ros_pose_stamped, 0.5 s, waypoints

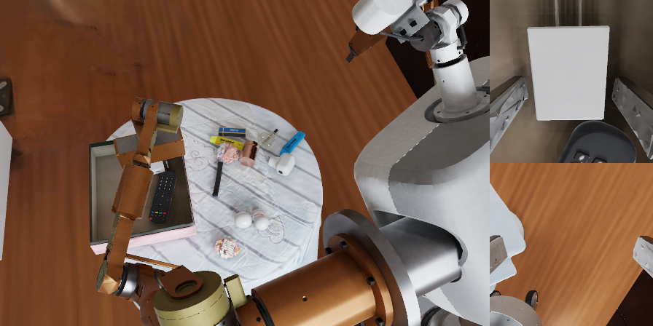R 437 -463 111, 32 0 -95, 0 -100 0, 84. L 560 184 20, 15 -7 -99, -42 -91 0, 53. Camera -84 460 1005, 42 -38 -83, -67 -74 0
right_pose: {position: {x: 0.4374, y: -0.4629, z: 0.1106}, orientation: {x: -0.987, y: 0.003, z: -0.161, w: 0.001}}
right_gripper: {position: 0.0839}
left_pose: {position: {x: 0.5599, y: 0.1843, z: 0.0205}, orientation: {x: 0.973, y: -0.214, z: 0.082, w: 0.020}}
left_gripper: {position: 0.0534}

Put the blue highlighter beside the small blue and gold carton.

left_pose: {position: {x: 0.5529, y: 0.1870, z: 0.0567}, orientation: {x: 0.973, y: -0.215, z: 0.082, w: 0.020}}
left_gripper: {position: 0.0535}
